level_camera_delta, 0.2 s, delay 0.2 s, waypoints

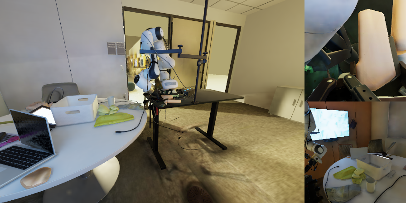R 104 281 1026, 66 57 49, 21 48 -85, 57. Camera 445, 0 30 96, 100 0 0

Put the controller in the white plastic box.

R394463463476487506460
